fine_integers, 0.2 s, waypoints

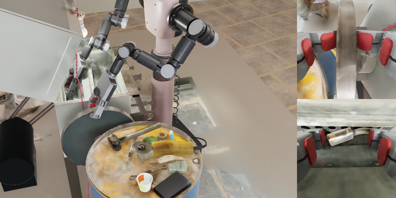R 589 -270 -115, 43 -18 -88, -28 -96 6, 106. L 619 279 82, 46 -12 -88, -24 -97 0, 12. Base. Head -10 60. Camera 1078 1781 1378, -38 -70 -61, -88 48 0
58948,-27043,-11515,29044,-3956,7065,10600,61878,27857,8185,29614,-3670,7547,1162,0,0,0,-1729,10471

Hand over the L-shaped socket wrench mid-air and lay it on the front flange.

58947,-27170,-11495,29014,-3906,7059,10600,61857,27834,8200,29611,-3689,7532,1091,-2,1,1,-1717,10473
